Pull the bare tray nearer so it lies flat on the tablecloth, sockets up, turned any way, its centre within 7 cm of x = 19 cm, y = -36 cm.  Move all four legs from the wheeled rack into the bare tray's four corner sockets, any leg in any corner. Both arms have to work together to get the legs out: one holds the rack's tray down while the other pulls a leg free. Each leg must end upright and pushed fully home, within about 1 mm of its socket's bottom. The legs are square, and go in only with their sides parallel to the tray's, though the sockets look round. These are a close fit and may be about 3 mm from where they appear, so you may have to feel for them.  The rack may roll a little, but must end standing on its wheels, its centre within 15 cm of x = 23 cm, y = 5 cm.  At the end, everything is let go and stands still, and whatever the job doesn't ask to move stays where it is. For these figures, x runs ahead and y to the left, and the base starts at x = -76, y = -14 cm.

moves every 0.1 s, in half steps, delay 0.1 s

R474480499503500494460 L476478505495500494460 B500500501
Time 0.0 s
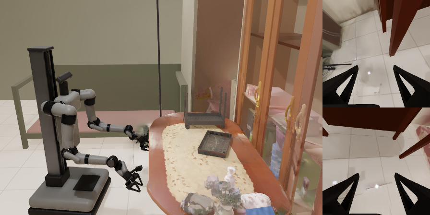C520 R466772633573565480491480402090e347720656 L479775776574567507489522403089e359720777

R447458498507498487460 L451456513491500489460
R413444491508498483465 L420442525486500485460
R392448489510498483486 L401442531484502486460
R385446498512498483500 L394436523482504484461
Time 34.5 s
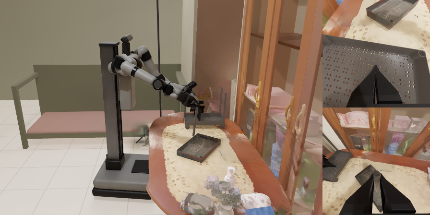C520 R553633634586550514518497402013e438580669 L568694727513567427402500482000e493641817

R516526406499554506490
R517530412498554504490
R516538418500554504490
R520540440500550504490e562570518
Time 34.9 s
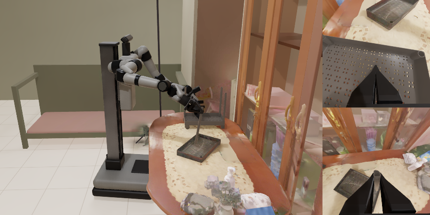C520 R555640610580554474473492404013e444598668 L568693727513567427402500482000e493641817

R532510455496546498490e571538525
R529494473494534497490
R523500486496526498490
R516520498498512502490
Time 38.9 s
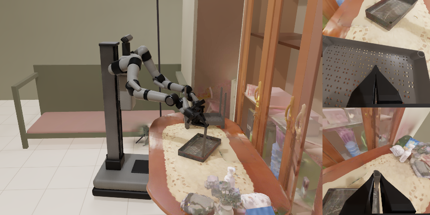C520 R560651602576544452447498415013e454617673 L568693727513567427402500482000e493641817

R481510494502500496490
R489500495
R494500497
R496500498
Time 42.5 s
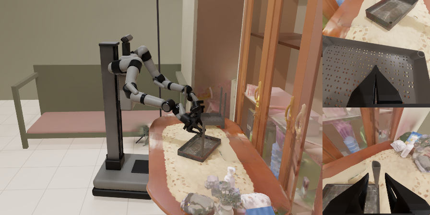C520 R557659603576544453447501415040e450621673 L568693727513567427402500482000e493641817

R496472500 L501494510
R489464507 L502490520
R462438520498498500500 L500502518
R433438531498494502500 L499516512
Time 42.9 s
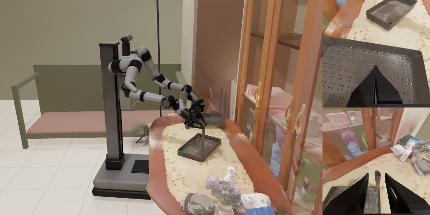C520 R556649604578541453448503415040e446619672 L568692728513567427402500482000e493641818

R414464559497474508500 L496518504
R406494582497456512500e383558518 L494520503
R412526607503442514500e395576533 L494516501
R417532615505440512500e407564538 L494516503
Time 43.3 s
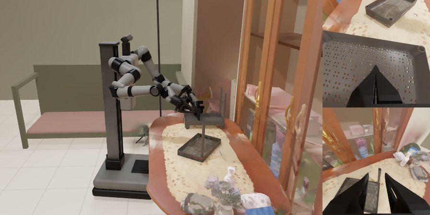C520 R543633615587538468466500406040e428621670 L567695730512567427402499482000e492642819

R437522609505444508500 L493522507
R457510609503446506500 L491526507
R470500616500446504500 L493524509
R474502617500446504500 L493524511
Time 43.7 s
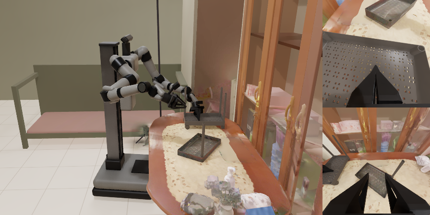C520 R533633638591541505506500400040e414629676 L567695729513566426401500483000e492642819

R480508623502446504500e486520516 L493522511
R489504624500444502500e497520512 L495522511
R497498631502444500500 L493520511
R504490632500446498500 L493520511
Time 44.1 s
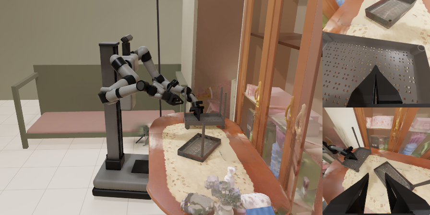C520 R529635663581543540543502410040e411631678 L567695729513565425401501483000e492643819

R510496640500444500500 L495520511
R513504643500444502500e534488482 L495520511
R518504641500446500500e546480477 L495520511
R522498640500446496500 L493520511
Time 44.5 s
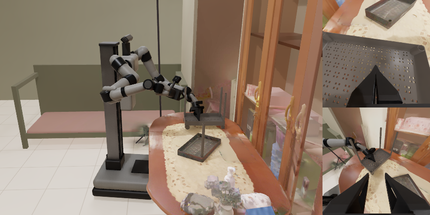C520 R531635691560543567574502432040e416628675 L567695729513565425401501483000e492643819

R524500636498446498500 L495520511
R524504638498446500500 L495520511
R528506634498448498500 L493520511
R526502592494462497500 L495520511
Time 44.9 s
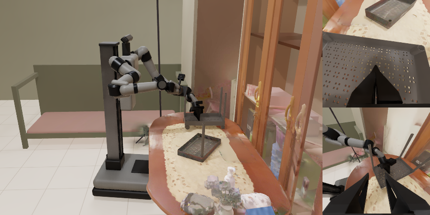C520 R536638719531540586593503465040e430613669 L567695729513565425401501483000e492643819

R525500568492472497500e617316522 L495520511
R528510574492472497500 L495520511
R516542593496464504500 L495520511
R501560568497472510500 L495520511
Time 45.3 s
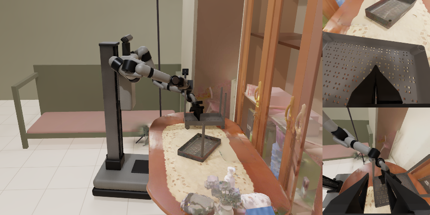C520 R542635737514542590599496487040e452584672 L567695729513565425401501483000e492643819

R499544544499478508500 L493520511
R498518520500488504500 L495520511
R503504506 L495520511
L495520511
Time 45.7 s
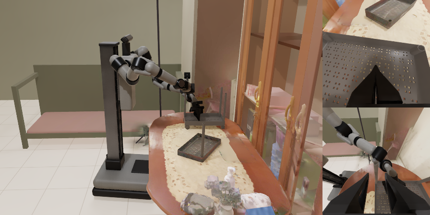C520 R542642745501543590600500499040e464583677 L567695729513565425401501483000e492643819

L495520511
L495520511
L495520511
L495520511
L495520511
L495520511
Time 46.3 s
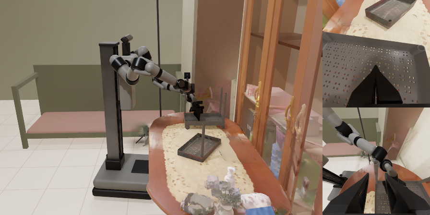C520 R542642744500543590600500499040e464583678 L567695729513565425401501483000e492643819

L495520511
L495520511
L495520511
L495520511
R498506520 L495520511
R498512540 L495520511
R501512548 L495520511
R497512547 L495520511
R499506526500502500460 L495520511
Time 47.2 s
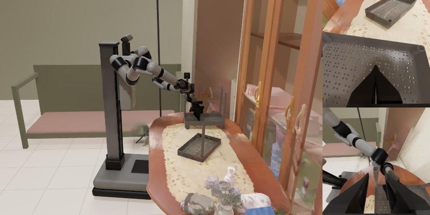C520 R542644751500543590600500500040e466583679 L567695729513565425401501483000e492643819

R499502512500500500460e509488507 L495520511
R502500502500502500475e505488506 L495520511
R502500502498502500489 L495520511
R500504500498502500489 L495520511
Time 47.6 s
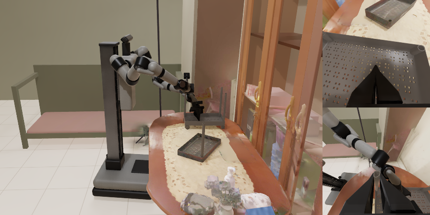C520 R542644753500542591600500500013e468582680 L567695729513565425401501483000e492643819

R500504500498502500489 L495520511
R500494500 L493520511
R500486500 L495520511
R500480500 L495520511
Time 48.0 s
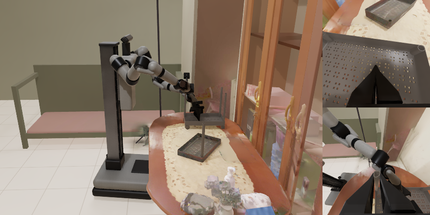C520 R542644753501542591600500499013e468581680 L567695729513565425401501483000e492643819

R500476500 L495520511
R500466502 L495520513
R500458502 L495520515
R492454501 L495520515
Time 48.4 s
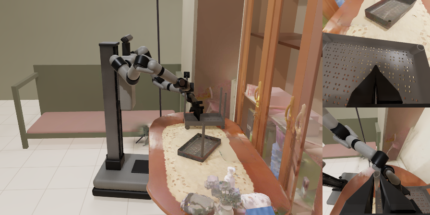C520 R542642753501543590600501498013e467580680 L567695728513565425401501483000e491643819

R486464499 L495520515
R488474499 L495520515
R486484499 L495520515
R482492500 L495520515
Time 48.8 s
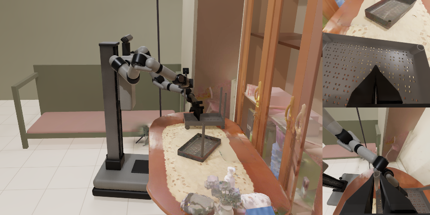C520 R540636754502542591600500498013e464577679 L567695728513565425401501483000e491643819

R482492500 L495520515
R486492497 L495520515
R488490497 L495520515
R488492497 L495520515
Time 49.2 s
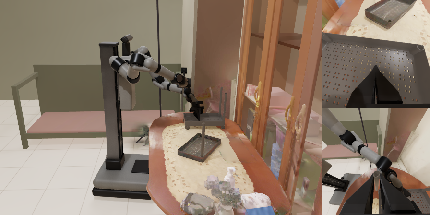C520 R537635754500542591600501500013e461577678 L567695728513565425401501483000e491643819

R492492497 L495520515
R498494498 L495520515
R502494500 L495520515
R502496500 L495520515
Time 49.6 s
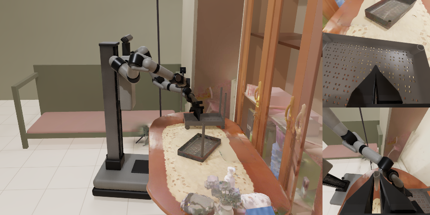C520 R535635754500542591600501499013e458577676 L567695728513565425401501483000e491643819

R502496500 L495520515
R502496500 L495520515
R502496500 L495520515
L495520515
L495520515
L495520515
L495520515
L495520515
L495520515
L495520515
R509492467500514500490 L499512512
R518484436498528500490 L501506512
R528480401500542498490 L503498510
R535476386500548496490 L505492510
R533478374500552496490 L507484505
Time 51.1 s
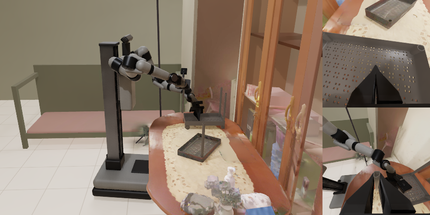C520 R539635738520545587597502477013e449578672 L567695729513566426402500483000e492642819

R528474379500552496490e446452502 L508478501
R526468379497554494490e467400528 L508480497
R526464361491558493490e474394535 L506482495
R519474353489556495490 L504482496
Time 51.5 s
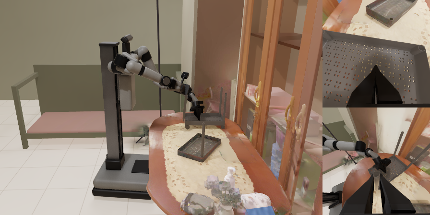C520 R543636713549546574582504442013e439574671 L567695730513568427402499482000e492642819

R506488369494552497490 L504484496
R496500370496552500490 L504484496
R492502366496554502490 L503482494
R488498369494554501490 L503484494
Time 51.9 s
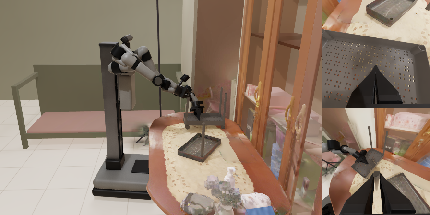C520 R543635686573549548554502416013e435563676 L567694730513568427402500482000e492642819

R482500371494554501490 L502490496
R477504374494552501490 L500494498
R475504376494552501490e486498501 L500496498
R469504381494554501490e486502499
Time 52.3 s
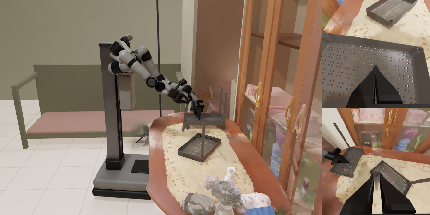C520 R538637656585552510513497401013e433559678 L568693729513567427402500482000e493641819

R468504387496554502490
R465508395496552502490
R463512395494554503490
R463518415494552503490
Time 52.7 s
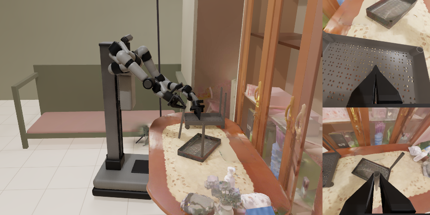C520 R532637636583553480480494402013e431560678 L568693729513567427402500482000e493641819

R469518431494548503490
R479520458496538504490
R489516475496528502490
R503520492498514500490
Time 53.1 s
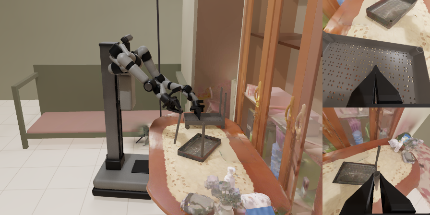C520 R527639623571552453451489414013e432563676 L568693729513567427402500482000e493641819

R510530501
R510530503
R508522499
R504512500
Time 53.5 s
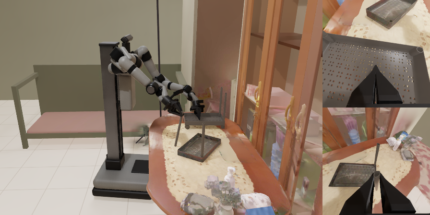C520 R529644624569552450447489416013e434567674 L568693729513567427402500483000e493641819

R502504500
hold
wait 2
R514514501
R529526505500498500490
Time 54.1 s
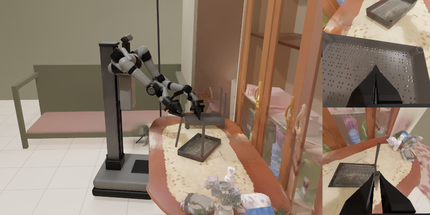C520 R530645623569552450447489416013e435569673 L568693729513567427402500482000e493641819

R521534506
R502536504
R496520498
R496510498
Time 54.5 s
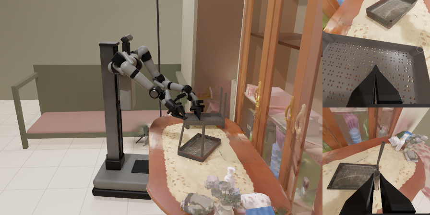C520 R533649624570552451448489415013e437574671 L568693729513567427402500482000e493641819

R500506502
R505508506
R507510509
R509510509
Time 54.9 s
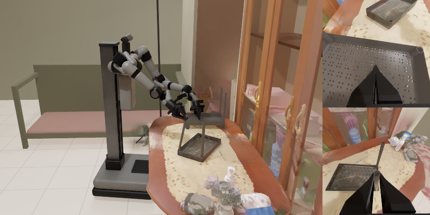C520 R534649624569552450448489416013e438573671 L568693729513567427402500482000e493641819

R492510505502498496490
R476510499505498489490
R480510502505498493490
R482510500503500494490e509486507
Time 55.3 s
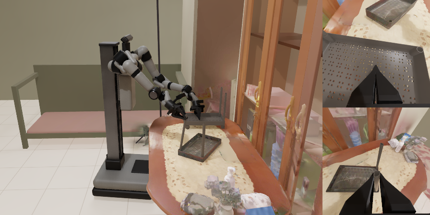C520 R534649624572548450447491415013e440571672 L568693729513567427402500482000e493641819

R480512500505500491490e509486507
R476514501505498493490
R484512502
R484514502504500498490
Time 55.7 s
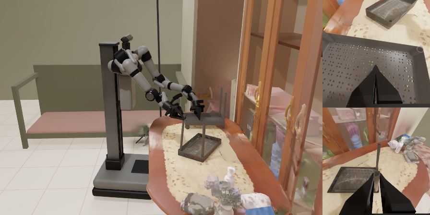C520 R531648623575543450447495415013e440569673 L568693729513567427402500482000e493641819

R482514502506500495490
R478514500506498495490
R478514502506498495490
R484514502
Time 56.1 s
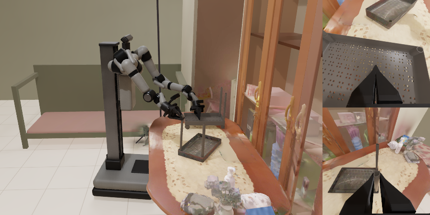C520 R529648622577540451447498415013e440569674 L568693729513567427402500482000e493641819

R490516503
R492516505
R492514505
R492514505
R492516505
R492514505
R492514505
R494514505
R494514505
R494512505
R494514505
R494514505
R494514505
R494514505
R494512505
R494512505
R494500505
R494488505
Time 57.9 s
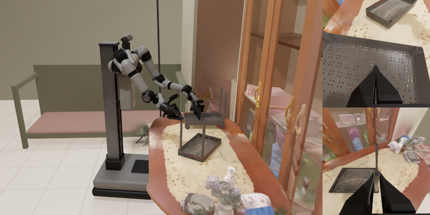C520 R528648622578540451447500415013e439568674 L568693729513567427402500482000e493641819

R497480506501500506490
R507466505499498508490
R514460503493498513490
R520454500491498513490
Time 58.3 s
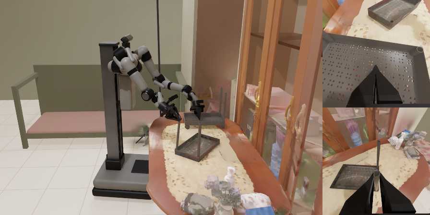C520 R525650623573549453447497415013e439565676 L568693729513567427402500482000e493641819

R524458501491498513490
R518468500492500515490
R518478500493500507490
R516488498
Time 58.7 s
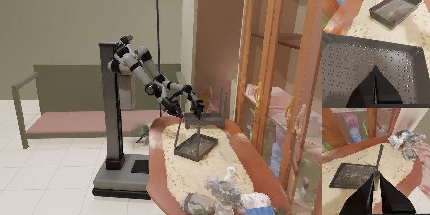C520 R529644624570553452449489415013e441562677 L568693729513567427402500482000e493641819

R512500499
R512500499
R514488499
R512482495
